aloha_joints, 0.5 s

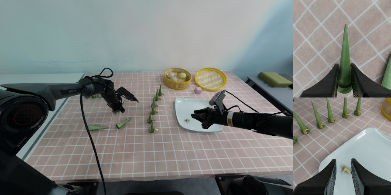R joints -10 76 -22 -90 -40 53, 281 -205 101, 59 54 -60, 67 -74 -1, 23. L joints -16 104 -65 4 41 24, 371 208 48, 22 0 -97, -66 -73 -15, 18. Camera 10 49 515, 69 -3 -72, -4 -100 0
[-0.277, 1.808, -1.141, 0.068, 0.718, 0.426, 0.18, -0.179, 1.331, -0.391, -1.563, -0.706, 0.931, 0.23]

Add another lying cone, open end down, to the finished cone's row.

[-0.203, 1.735, -0.930, -0.043, 0.211, 0.323, 0.00, -0.179, 1.331, -0.391, -1.563, -0.706, 0.931, 0.24]
